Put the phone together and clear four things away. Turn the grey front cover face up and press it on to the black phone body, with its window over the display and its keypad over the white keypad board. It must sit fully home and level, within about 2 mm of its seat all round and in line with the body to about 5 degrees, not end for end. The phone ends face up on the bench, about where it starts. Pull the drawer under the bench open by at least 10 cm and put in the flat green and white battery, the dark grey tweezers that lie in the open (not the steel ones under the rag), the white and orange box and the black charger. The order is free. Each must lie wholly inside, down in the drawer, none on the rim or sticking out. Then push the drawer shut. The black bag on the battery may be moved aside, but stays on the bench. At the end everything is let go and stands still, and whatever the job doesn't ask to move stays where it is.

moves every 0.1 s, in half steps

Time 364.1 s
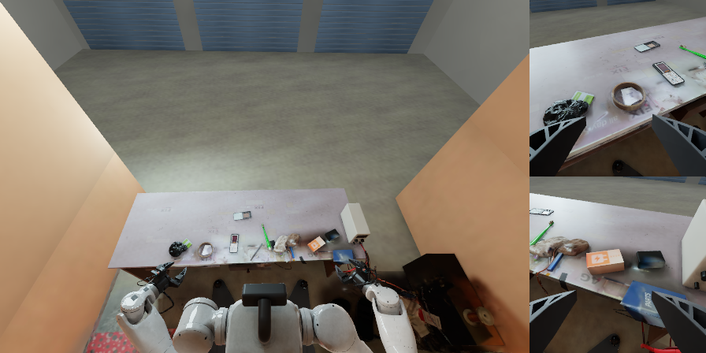C552 R601777326469558575593501538080e601709207 L396777326531558575593500462081e430760223

R490500507500500500460
R480500513500500500460
R472500517500498500460
R472500517500498500460
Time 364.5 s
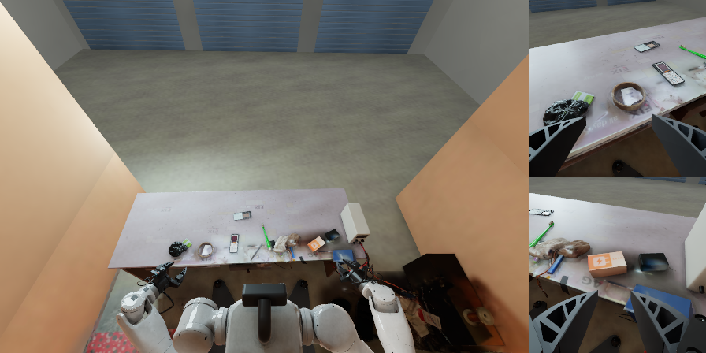C552 R598777328469558575593501537027e602710208 L396777326531558575593500462081e430760223

R472500517500498500465
R471500517500498500482
R471500517
R476498515
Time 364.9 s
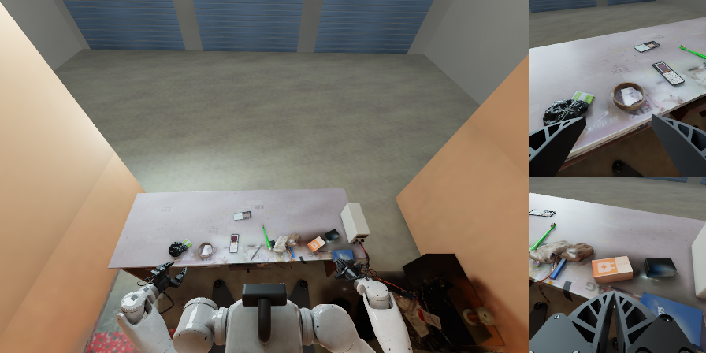C552 R593777331469558575592501538000e603711210 L396777326531558575593500462081e430760223

R476500515
R474500516
R471500517
R472500517498498501500
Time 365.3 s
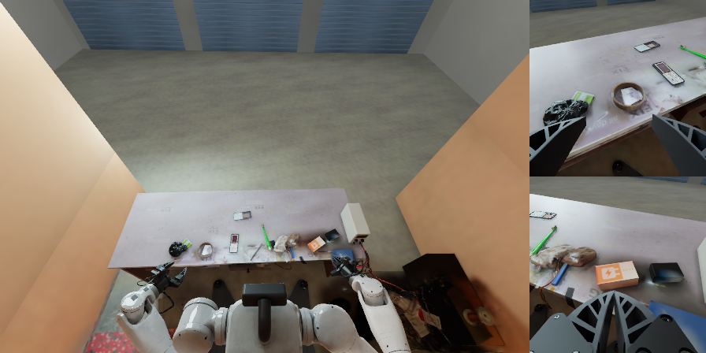C552 R588778334469558575592501538000e605712212 L396777326531558575593500462081e430760223

R472500517
R472500517
R471500517
R475500513
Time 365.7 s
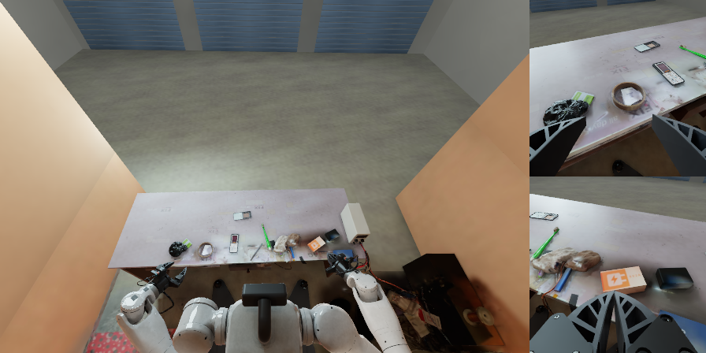C552 R583778338468559575592501538000e607713215 L396777326531558575593500462081e430760223

R475500513500496500500
R476502515
R473502518
R472502517
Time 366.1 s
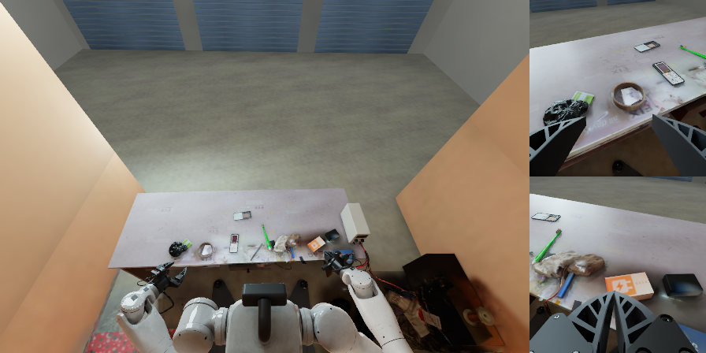C552 R579778341468559574592501539000e610714219 L396777326531558575593500462081e430760223

R470502516
R470502516
R470502516
R475500513
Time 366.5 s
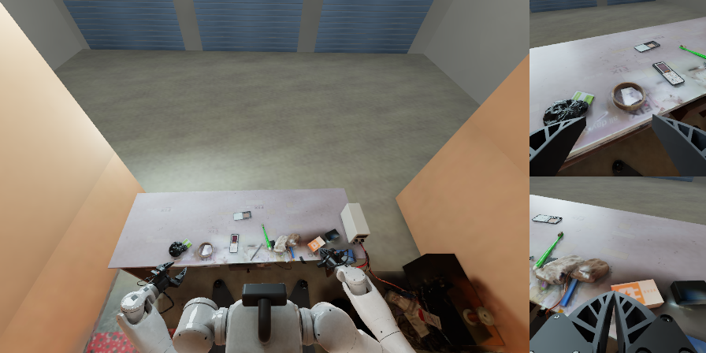C552 R574779344468559574592501539000e612715224 L396777326531558575593500462081e430760223

R477502512497498499500
R476502515
R472502517
R471502517
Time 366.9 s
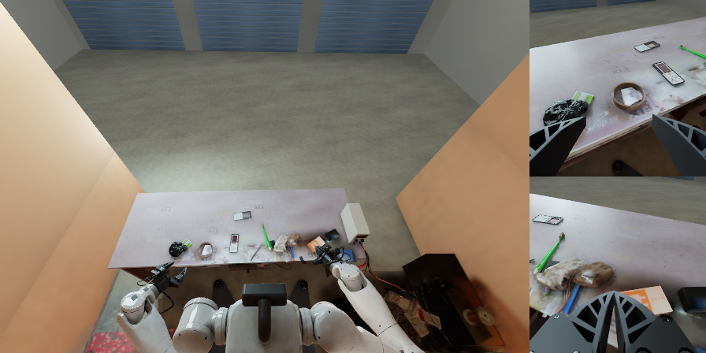C552 R570779347468560573592501540000e615716229 L396777326531558575593500462081e430760223

R472502515
R472502515500496500500
R472504515
R478502514
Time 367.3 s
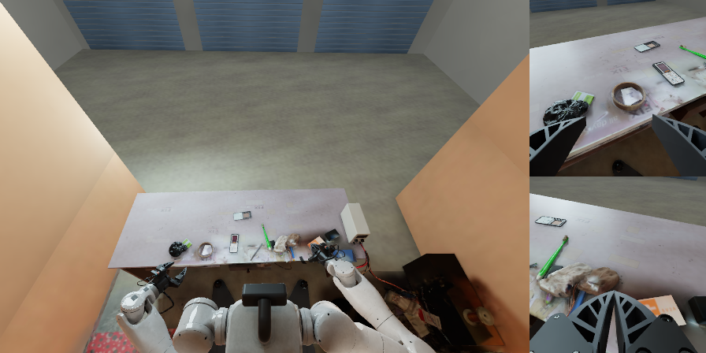C552 R564780350467560573591501541000e618716236 L396777326531558575593500462081e430760223

R478502514
R476502515
R472504517
R474504516
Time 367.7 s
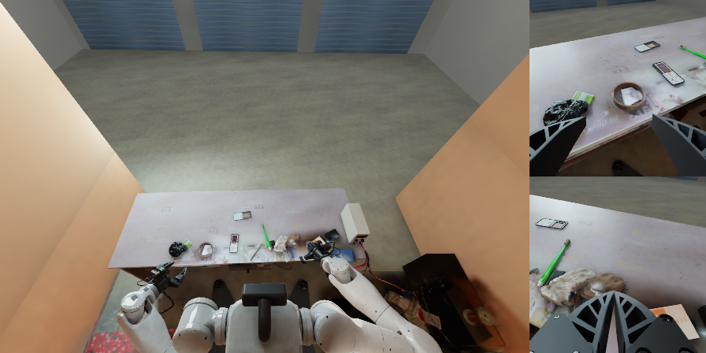C552 R560780353467560573591501541000e620714243 L396777326531558575593500462081e430760223

R474504516499498498500
R474504516
R474504516
R478504514497496499500
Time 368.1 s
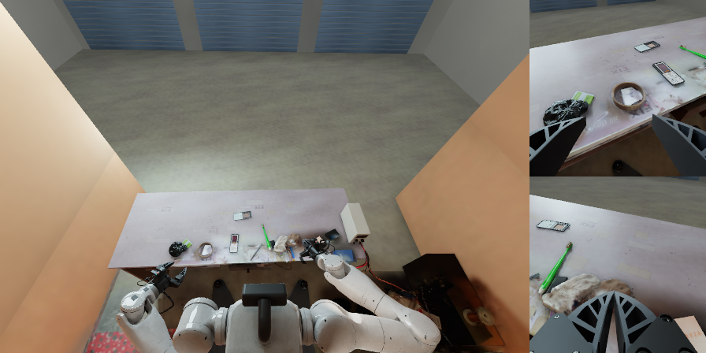C552 R555781357467560572591501541000e622710254 L396777326531558575593500462081e430760223

R478506514
R479504516
R475506513
R476506515
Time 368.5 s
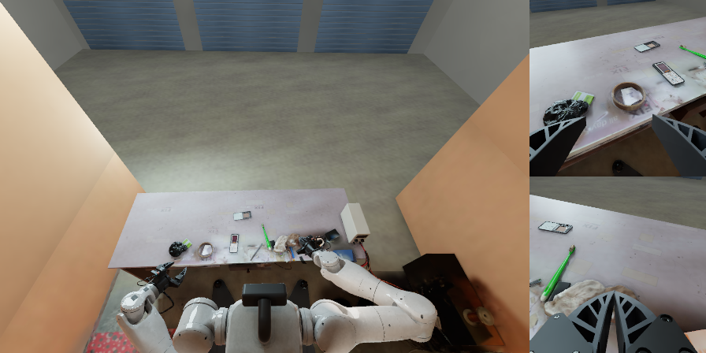C552 R550781360466560572591501542000e622703266 L396777326531558575593500462081e430760223

R475508513
R475508513
R474506516
R478506514
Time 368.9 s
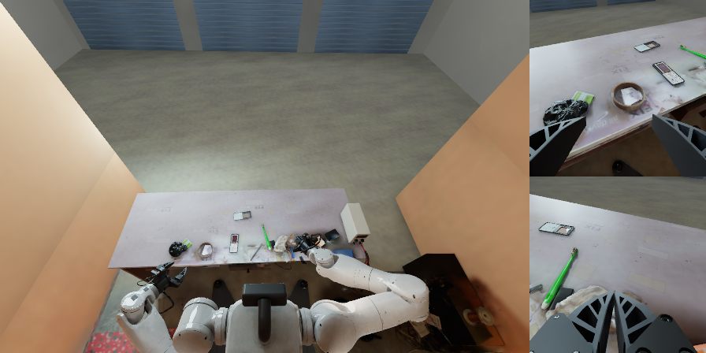C552 R545782363466561572591501542000e620697278 L396777326531558575593500462081e430760223

R478506514
R476506515499498498500
R474506516
R475504518
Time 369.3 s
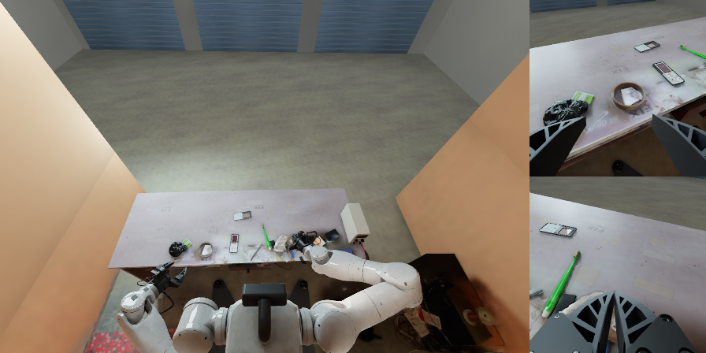C552 R541783366466561571590500543000e616695287 L396777326531558575593500462081e430760223

R474506516
R474506516
R474506516500498500500
R478504514
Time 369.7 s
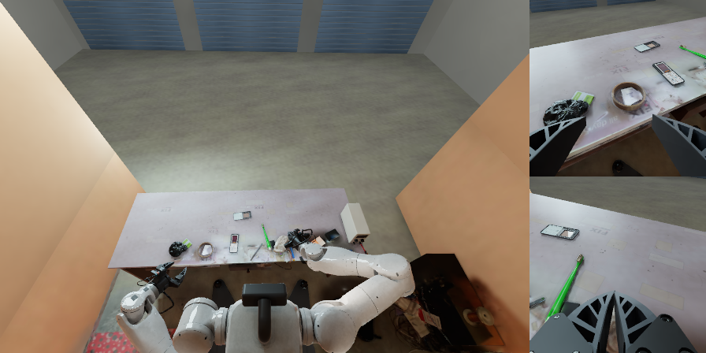C552 R536784369466561571590500543000e613694295 L396777326531558575593500462081e430760223

R479504516
R477506517500498500500
R475506518
R476506515
